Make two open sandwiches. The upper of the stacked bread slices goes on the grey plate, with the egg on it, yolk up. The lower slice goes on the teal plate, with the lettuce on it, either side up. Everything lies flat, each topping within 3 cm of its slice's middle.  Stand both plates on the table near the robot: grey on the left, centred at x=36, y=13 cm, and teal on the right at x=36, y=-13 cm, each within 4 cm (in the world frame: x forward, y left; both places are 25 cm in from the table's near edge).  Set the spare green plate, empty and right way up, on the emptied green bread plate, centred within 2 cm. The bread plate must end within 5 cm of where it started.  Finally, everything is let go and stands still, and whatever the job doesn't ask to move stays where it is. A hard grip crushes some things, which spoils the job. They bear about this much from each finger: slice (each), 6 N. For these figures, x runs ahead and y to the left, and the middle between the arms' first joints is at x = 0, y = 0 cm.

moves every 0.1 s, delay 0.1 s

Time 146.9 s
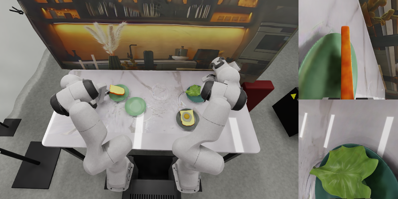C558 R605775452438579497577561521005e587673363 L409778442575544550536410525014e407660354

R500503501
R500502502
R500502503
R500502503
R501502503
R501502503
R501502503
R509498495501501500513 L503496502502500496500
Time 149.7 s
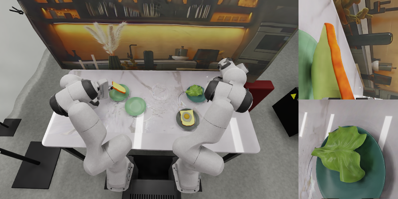C558 R614771443439579497577560521018e589668358 L417768448581526553521404516014e406660353

L501499498
L502500497
L502500498
L501500498
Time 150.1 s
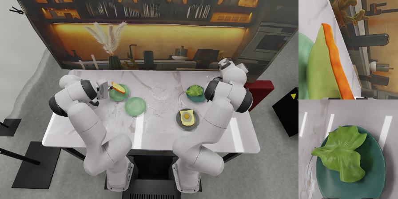C558 R614771443439579497577561521018e589668358 L417767447581524554520403514014e406660353

hold
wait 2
R495508506500505500500 L495506497498500502500
R491515511500508500500 L490513493497500503500
R487524515499512499500 L486519490496500505500
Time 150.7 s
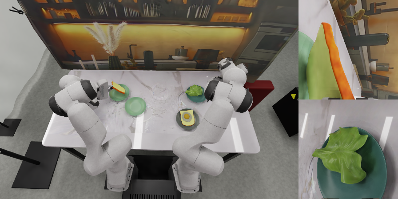C558 R613771444438578499576561521018e589668358 L417767447581524554520403514014e406660353

R485531518499515499500 L483524489494500507500
R485532518499515498500 L484524490494501509500
R486530517499514499500 L486523492493502509500
R490523514499512499500 L490521495493502509500
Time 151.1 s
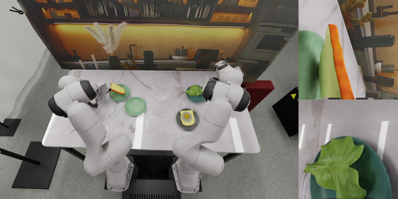C558 R608778448438578506578561512018e588670360 L413771444579529555523404517014e405660352

R493517511499510499500 L492519496493502509500
R494515509499508499500 L493518497493502509500
R494514507499505499500 L494517497493502509500
R495512505499504499500 L495514498494502508500
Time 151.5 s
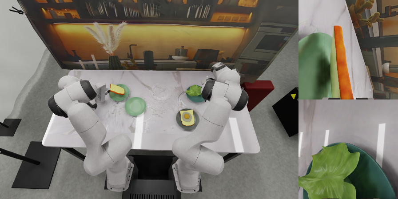C558 R606783451438578510579562506018e587672362 L411774443577535554529406520014e405660352

R495512505499503498500 L496513498494502507500
R495512505500503498500 L496511498494502506500
R494512505500503498500 L496511498494502506500
R495510505500503499500 L496510499494502506500
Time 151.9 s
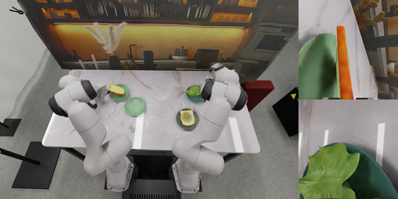C558 R604785451439578510579561505018e587673362 L410775442576538553532407521014e406660353

R496511505500503499500 L497509499494501505500
R496511505500503499500 L497508500495501505500
R496512505 L498507500495501504500
R496510504 L498506500495501504500
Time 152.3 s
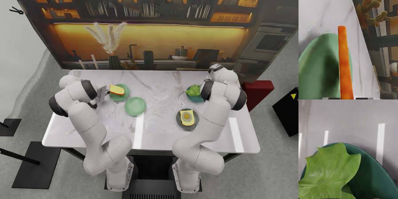C558 R603787451439578511579561505018e587674363 L410776442575540552533408522014e406660353

R498508504 L498505500496501503500
R499506504 L499502501497501502500
R500505504 L498501502
R500505504 L498500502
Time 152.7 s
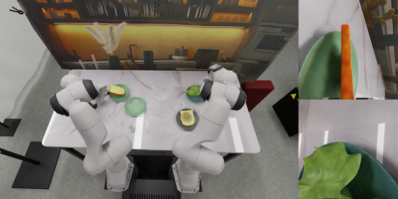C558 R602788451439578511579561504018e587674363 L410778441575544550536410525014e407660354

R500505504 L498500502
R500504503
R500503502
hold
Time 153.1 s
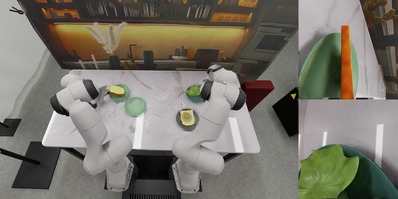C558 R602789452440579512580560504018e587674364 L409777442574545550537411525014e408659354

hold
hold
hold
R501499500500500500495
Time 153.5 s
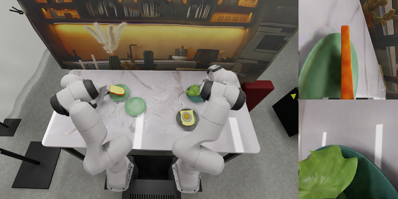C558 R602789452440579512580560503018e587675364 L409777442574545550537411525014e408659354

R501499500500500500495
R501499500500500500496
hold
hold
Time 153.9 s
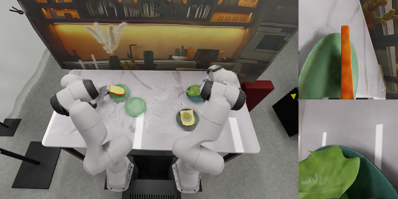C558 R602789452440579512580560503010e587675364 L409777442574545550537411525014e408660354

hold
hold
hold
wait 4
L501499500500500500540
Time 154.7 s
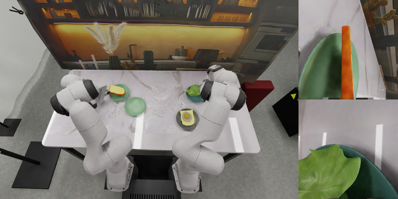C558 R602789452440579512580560503008e587675364 L409778442574545550537411525014e407660354

L501499500500500500540
L501499500500500500540
L501499500500500500528
L501499500500500500516
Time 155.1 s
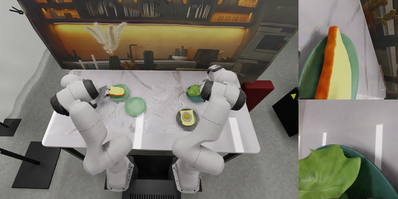C558 R602789452440579512580560503008e587675364 L409778442574545550537411525068e407660354

L501499500500500500505
hold
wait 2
R500489500 L498504499498500504500
R500478500 L497508497495500507500
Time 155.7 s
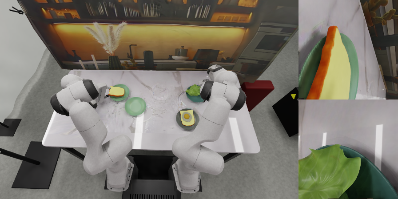C558 R602789452440579512580560503008e587674363 L409778442574545550537411525077e408660354

R499469500 L496513497492500511500
R498464498 L497514498490500513500
R497468495 L499514499490499515500
R496475492 L500513500490499515500
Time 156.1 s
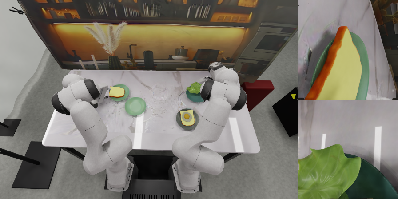C558 R603781455441580513580559503008e586671362 L409781442571554546544416530077e409660355

R496486490 L499512499490499515500
R496494489498499502500 L498511497490499515500
R496498489498499502500 L492506493492499511500
R497500489 L487502489495499507500
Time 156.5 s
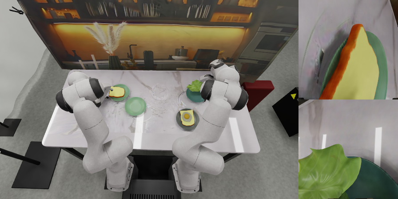C558 R603777455441580513580559503008e585669361 L410786442563566541555425537077e413660357

R497499490 L482499486497499505500
R497499491 L479498484498499504500
R498498492 L481496483498499503500
R499498494 L483493483
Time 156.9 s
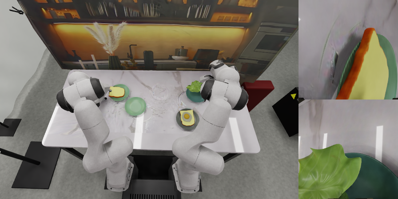C558 R602777453440579512580560503008e585668360 L405787441560570540558429539077e414659357

R500498497 L486489483
R501499498 L488484483
R501500500 L491481484
L492478484
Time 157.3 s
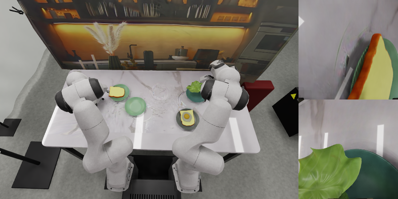C558 R602776452439579512579561502008e585667360 L400786439558571540559430539077e413658356

L495477485498499499500
L497478486497498499500
L508481490493495502500
L517484494489492504500
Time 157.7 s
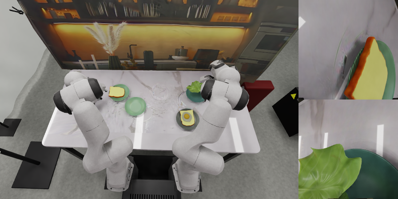C558 R602776452439579512579561502008e585667360 L398781437557572539559431541077e414655353

L526486498484489507500
L531488501481486509500
L533488501479485509500
L532487501479484509500
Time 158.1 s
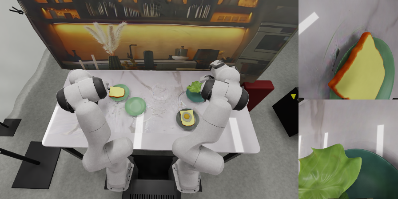C558 R602776452439579512579561503008e585667360 L406778439550580533557441557077e421652353

L529487500478483508500
L527488500478483508500
L526488500478482507500
L525488501479482506500
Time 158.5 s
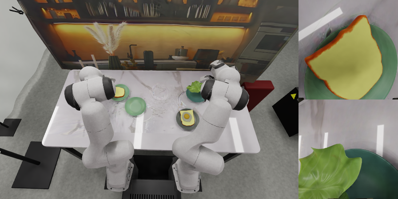C558 R602776452439579512579561503008e585667360 L417775441540589520551460576077e430649353

L525488503479483504500
L524489504480484502500
L516491503485488501500
L513492503487489500500
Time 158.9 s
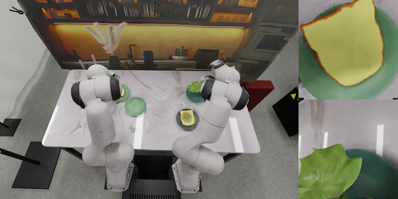C558 R602776452440579512580561503008e585667360 L426772443534594507539479589077e437648353

L510494502488491500500
L509496502488492499500
L506498502491494500500
L505499503492495500500
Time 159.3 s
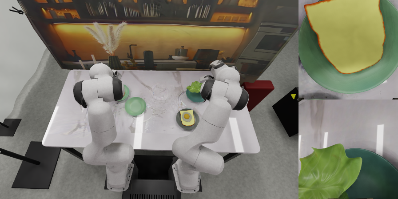C558 R602777452440579511580561503008e585667360 L430770444534594500531489594077e439648354

L505500502492495500500
L506500503492495500500
L505500503493496500500
L504500503494496500500
